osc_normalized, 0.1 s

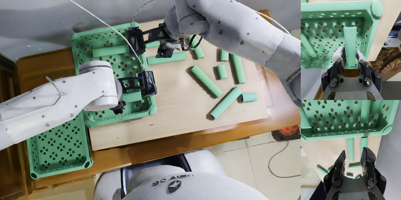R 480 -53 330, 1 32 -95, 100 -4 0, 47. L 349 90 309, 1 -11 -99, -100 0 -1, 29. Camera 201 27 1153, 15 -3 -99, -20 -98 0

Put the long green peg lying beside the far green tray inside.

[-0.003, -0.026, -0.088, -0.010, -0.006, -0.003, 0.25, -0.002, 0.004, -0.062, 0.006, 0.000, -0.002, 1.00]
